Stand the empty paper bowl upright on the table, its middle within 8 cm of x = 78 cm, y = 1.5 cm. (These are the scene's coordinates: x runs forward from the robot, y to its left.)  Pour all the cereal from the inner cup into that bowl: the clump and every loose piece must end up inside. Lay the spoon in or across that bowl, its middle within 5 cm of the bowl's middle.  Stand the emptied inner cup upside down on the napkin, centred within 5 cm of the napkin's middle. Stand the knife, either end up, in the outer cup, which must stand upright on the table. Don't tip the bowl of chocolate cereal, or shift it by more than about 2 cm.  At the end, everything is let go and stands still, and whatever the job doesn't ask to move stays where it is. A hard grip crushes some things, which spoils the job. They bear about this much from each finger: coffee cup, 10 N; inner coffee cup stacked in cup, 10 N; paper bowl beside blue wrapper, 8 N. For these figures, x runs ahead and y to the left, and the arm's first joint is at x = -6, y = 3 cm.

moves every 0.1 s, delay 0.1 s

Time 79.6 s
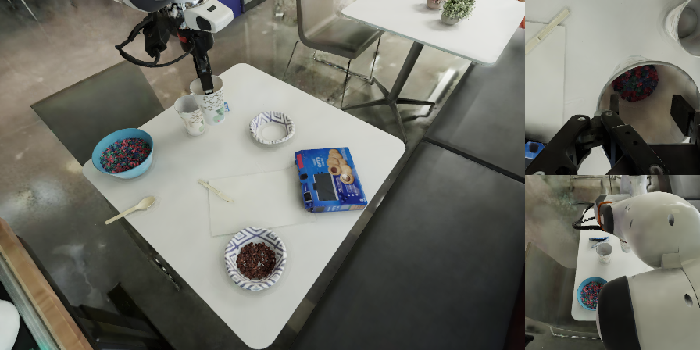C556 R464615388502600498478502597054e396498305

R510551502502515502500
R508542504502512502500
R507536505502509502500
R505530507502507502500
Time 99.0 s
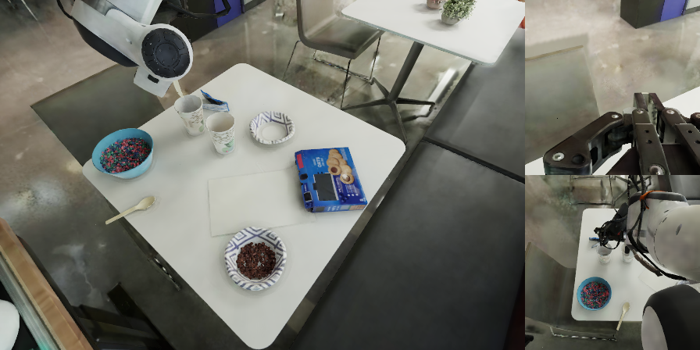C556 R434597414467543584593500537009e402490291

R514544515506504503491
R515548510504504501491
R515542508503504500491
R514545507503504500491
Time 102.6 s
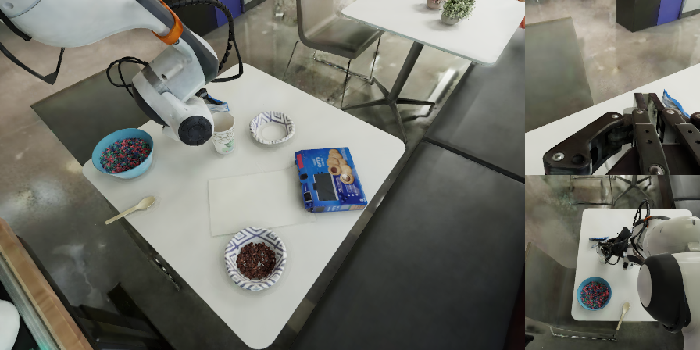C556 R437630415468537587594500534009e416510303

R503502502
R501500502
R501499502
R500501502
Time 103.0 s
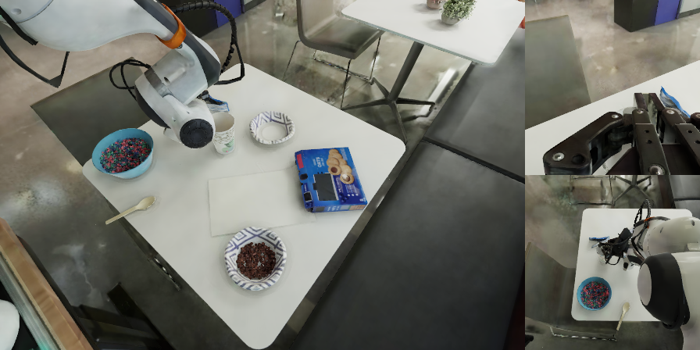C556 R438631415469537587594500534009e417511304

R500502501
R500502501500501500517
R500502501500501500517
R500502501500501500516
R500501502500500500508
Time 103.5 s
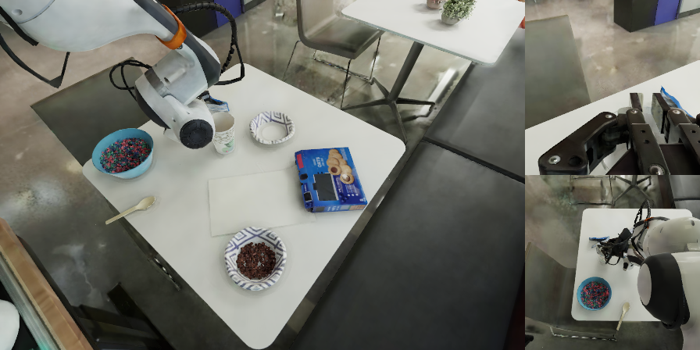C556 R438631415469537587594500534026e417511304

hold
hold
hold
hold
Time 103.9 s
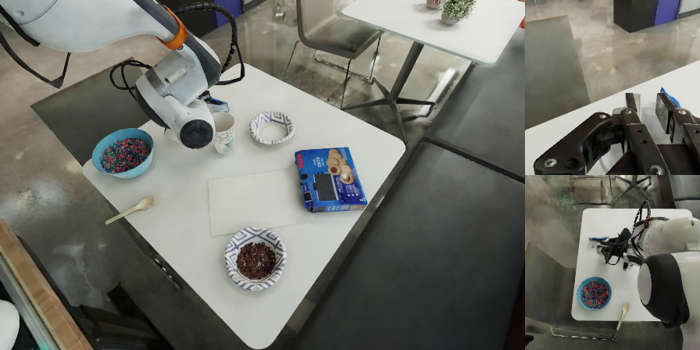C556 R438631416469537587594500534026e417511304

hold
hold
hold
hold
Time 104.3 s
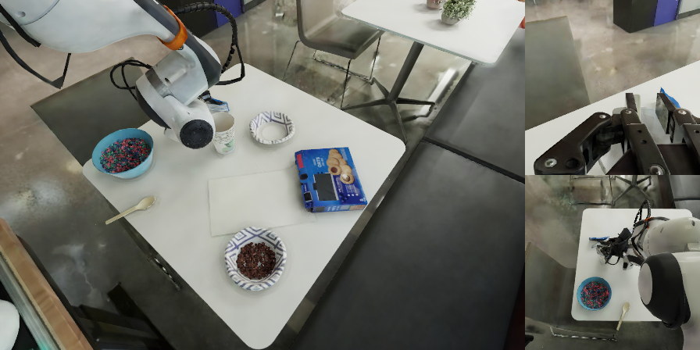C556 R438631416469537588594500533026e417512304

hold
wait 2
R506482483
R511464468
R518461456502505500540
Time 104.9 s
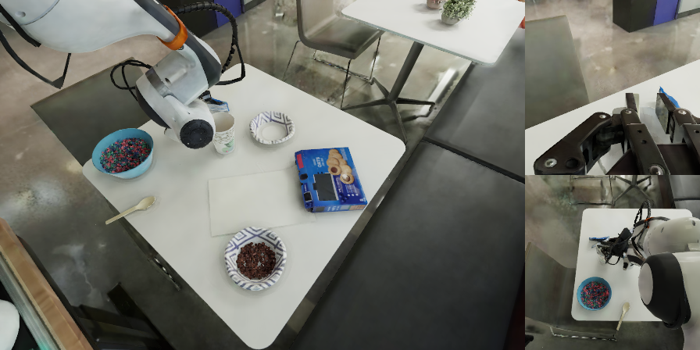C556 R440631415469537588594499533026e418510302

R521461449505510502540
R516468451506511503540
R515477452506510503540
R516484453506509502540
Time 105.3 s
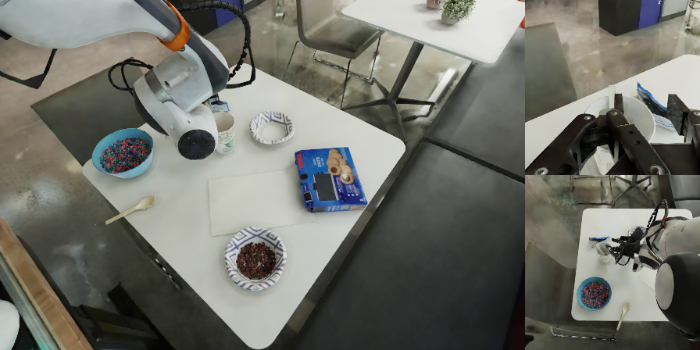C556 R448623403477534591597499525055e419504295

R520486454506508502532
R516487463505507501523
R518487463505507501514
R519486463506508501505
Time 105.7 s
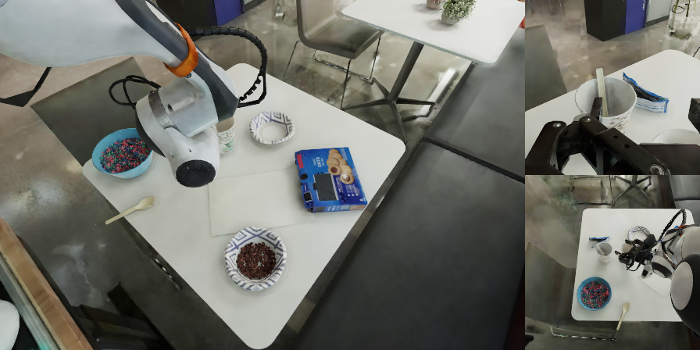C556 R455624391483531594598499518088e421501289

R522485459506508501500
R518486465506507501500
R520491465506507501500
R521496465506508501500
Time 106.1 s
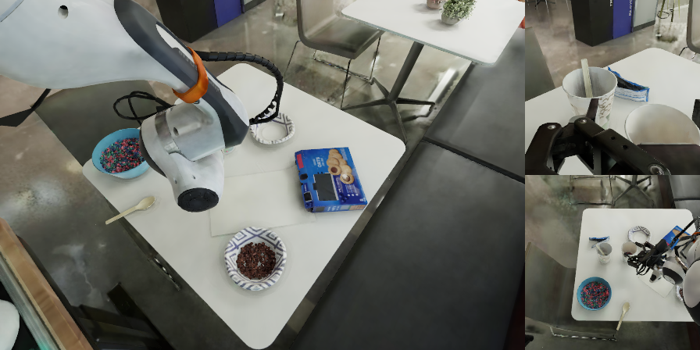C556 R462623382489527596599499512087e423501285

R523502463506508501500
R517501472505507501500
R511515484504505501500
R504527497504504501500
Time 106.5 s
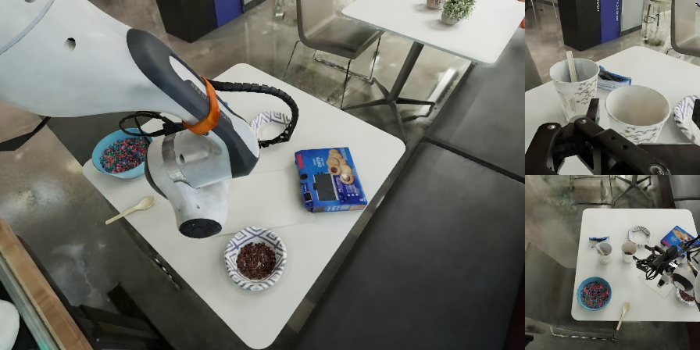C556 R468625373494525597600499506087e426503283

R501536505504503501500
R502534507504502501500
R503532509503502501500
R504527510503502500500
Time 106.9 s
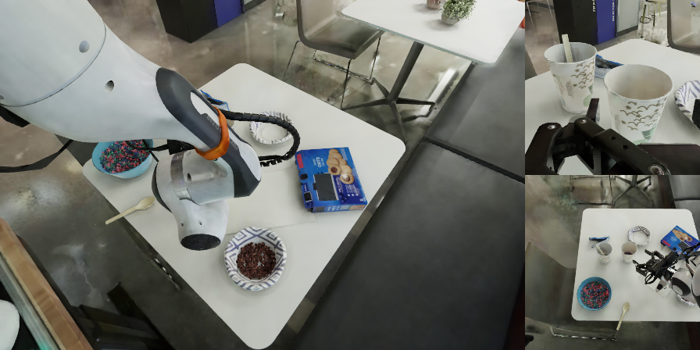C556 R467636373495523597600500505087e431510285

R505522510503502500500
R504518509503502500500
R503515508
R503512507
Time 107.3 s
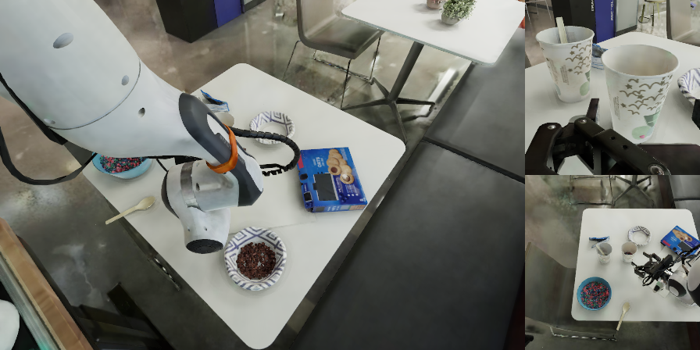C556 R468643374496523597600500504087e434516287

R502509506
R502507506
R502506506
R502506506
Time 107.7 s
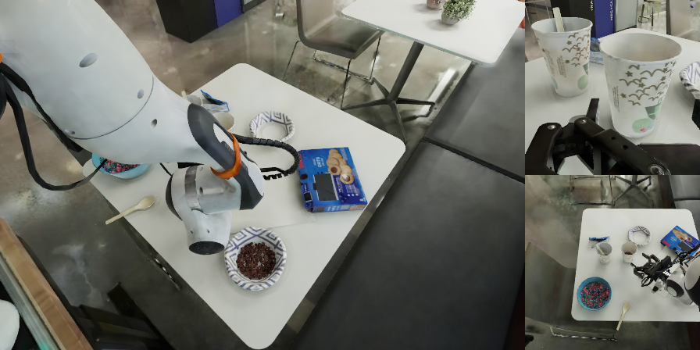C556 R468646375496522597600500504087e436520288

R502505505
R501502504
R501500503
R501498503
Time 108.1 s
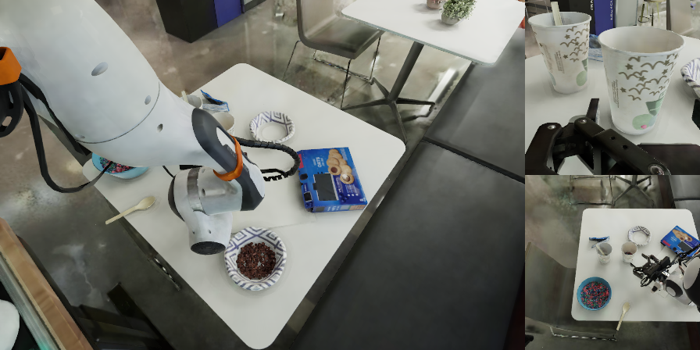C556 R468648376496522597600500504087e437521288

R501497503
R501497503
R501497502
R500498501
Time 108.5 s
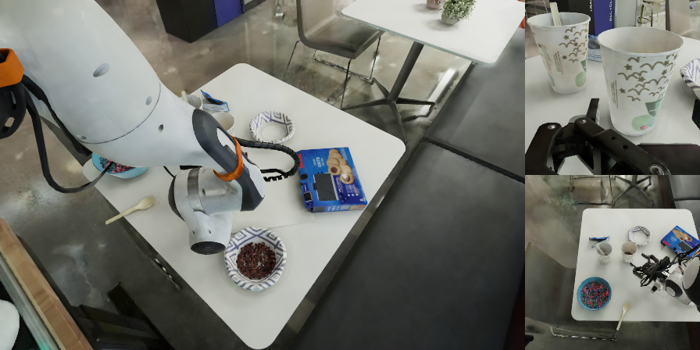C556 R468648376497521598600500503087e437522288

hold
hold
R501499498
R501499498
hold
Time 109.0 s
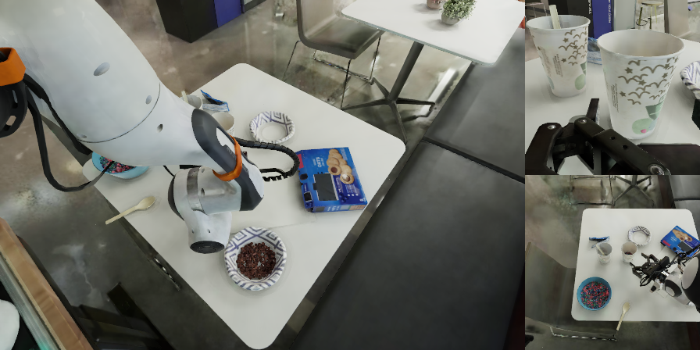C556 R469648377497521598600500503087e436522289

hold
hold
hold
hold
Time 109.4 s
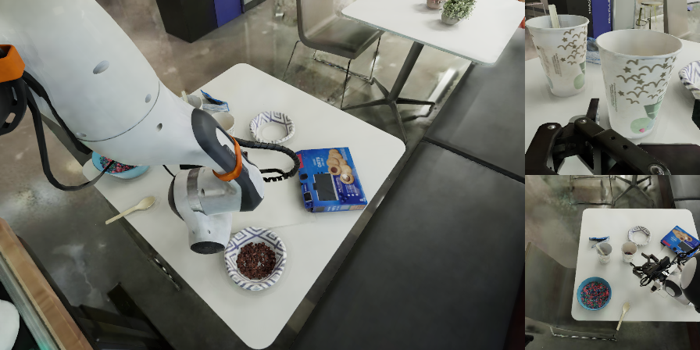C556 R469648377497521598600500503087e436522289

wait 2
R497501510
R494503520
R494504528
R495506531
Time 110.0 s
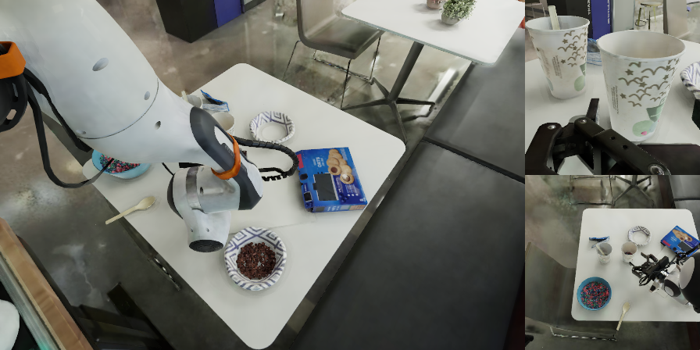C556 R467647379498520598600500502087e435522291

R499509530
R502510521
R504510517
R505509514
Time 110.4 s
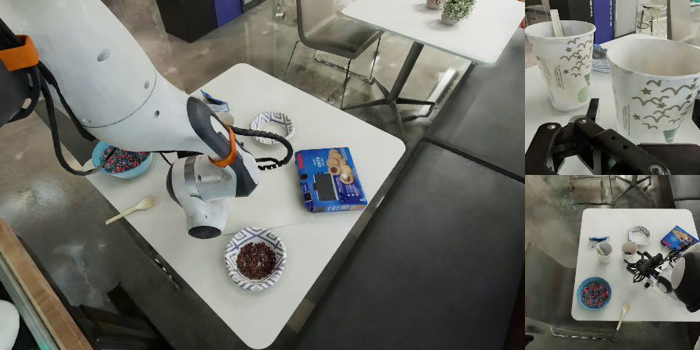C556 R465648386497519598600500503087e434524294

R506508514
R505508515
R504508515
R503508516
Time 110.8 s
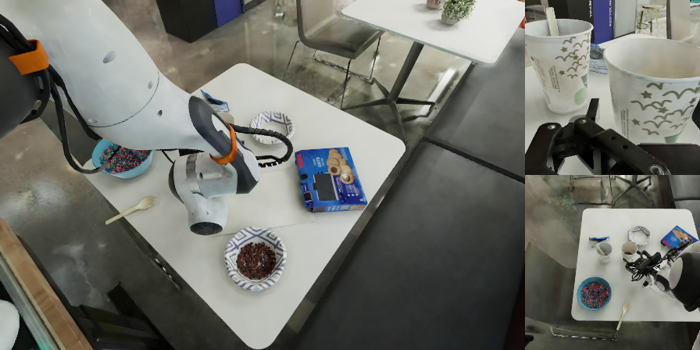C556 R466649389497519598600499503087e434525295

R503508514
R504507511
R504506508
R505505506
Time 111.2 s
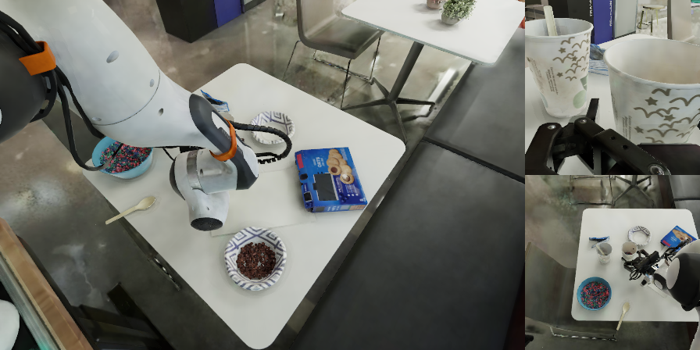C556 R466650391497519598600499503087e434526296

R504505505
R504505505
R504505505
R504505505
R504505505
R503504505
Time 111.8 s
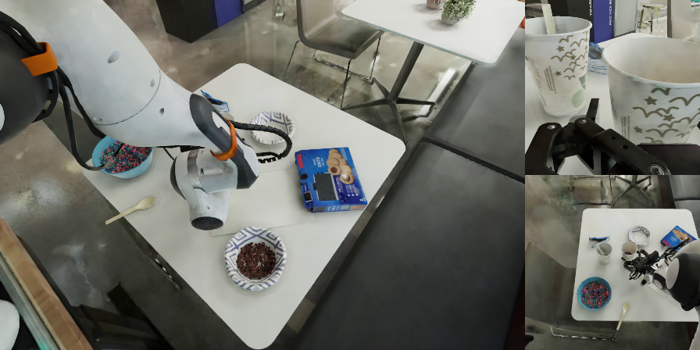C556 R466650392497520598600499503087e434527296

R503502503
R502501501
R502500499
R502499498
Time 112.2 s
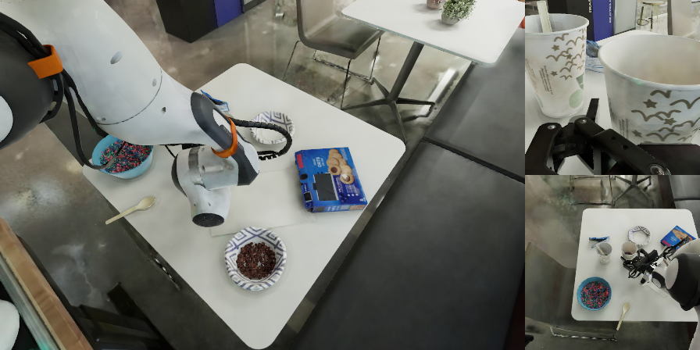C556 R466651393497521598600500503087e434527296

R502499498
R501499498
R501499498
hold
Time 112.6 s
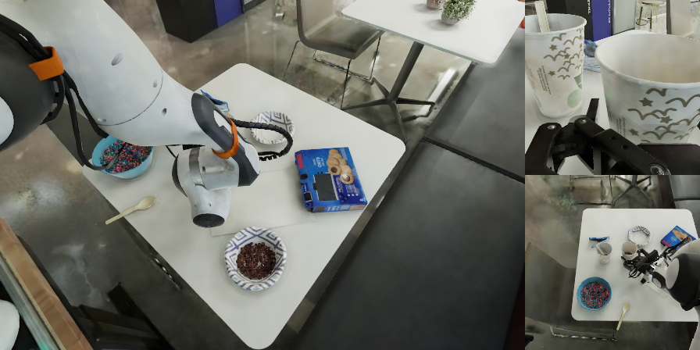C556 R467651392498521598600500503087e434528296

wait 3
R499499499500500500495
R500500499500500500495
hold
hold
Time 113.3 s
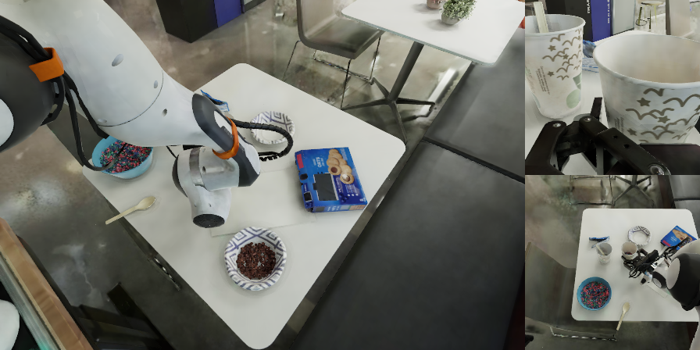C556 R467651392498521598600500502082e435528296

hold
hold
R499499499500500500490
R499499499500500500490
R499499499500500500492
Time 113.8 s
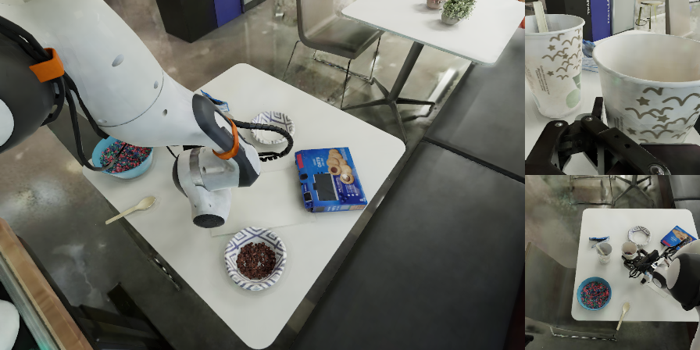C556 R467651392498521598600500502073e435528296

hold
R499497499
R499495499
R499495499
R499495499
R499495499
R499495499
R499496499
R499496499
R499496499
R499496499
R499496499
R499496499
R499497499
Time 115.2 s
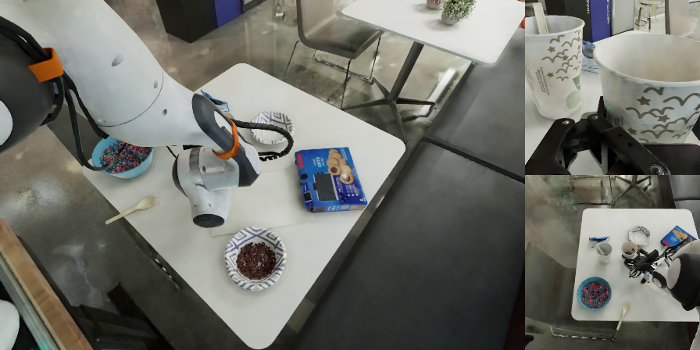C556 R467650392498521598600500502073e435527296

R499498499
hold
hold
hold
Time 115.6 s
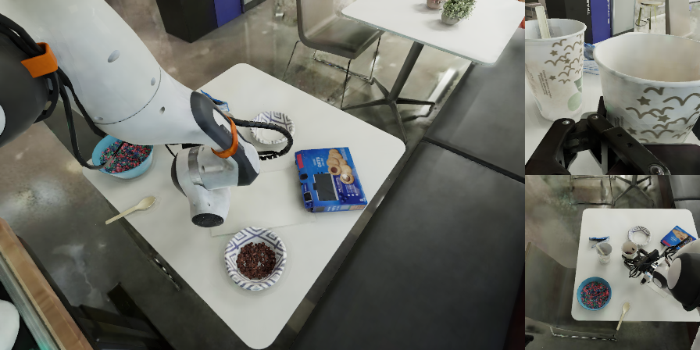C556 R467650392498521598600500502073e434526295

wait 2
R504485501499499498500
R507470502499499496500
R519463505498498488500
R529462506497496481500
R536471508496494476500
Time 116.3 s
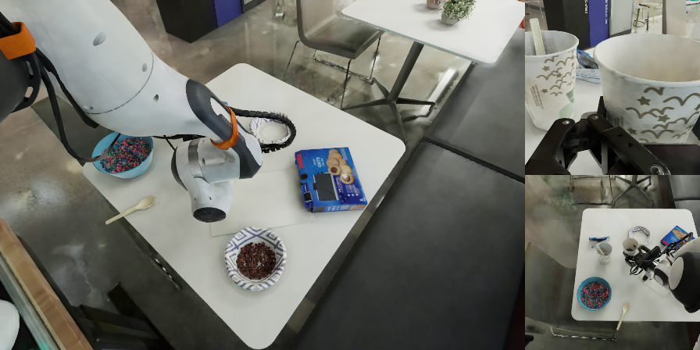C556 R472641393500522598600493502073e433522294

R540482509495493473500
R530494509496494479500
R531502512496493479500
R533507514496492478500
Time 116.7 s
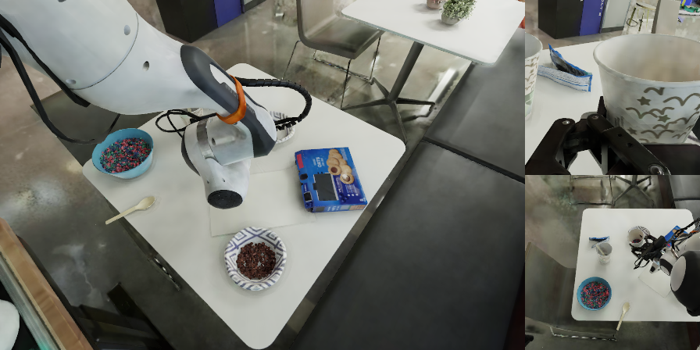C556 R483634394502525597596473505073e431518294

R530509514497493480500
R536511516497493479500
R539514517496493477500
R534515516496493480500
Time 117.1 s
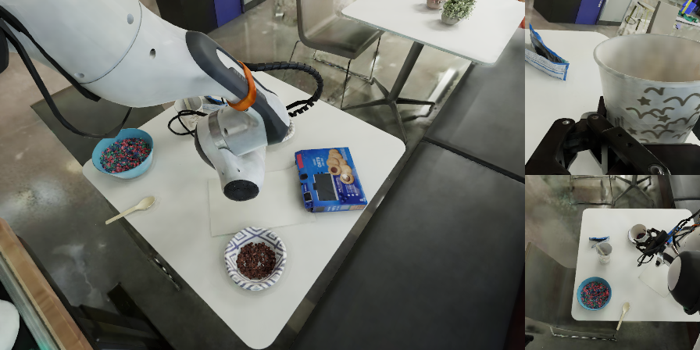C556 R494633396503528596589456510073e431520295

R537515518496493479500
R540515519496492477500
R536515518497493479500
R539515519496492479500
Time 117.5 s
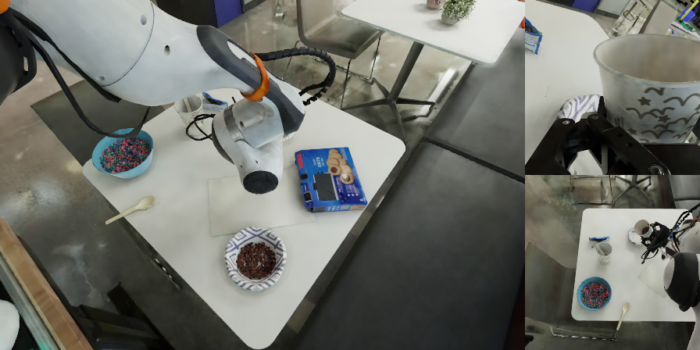C556 R505633399505530595579441514073e433526297

R541515519496492478500
R534515518496493481500
R534515519497493480500
R532516519496493481500
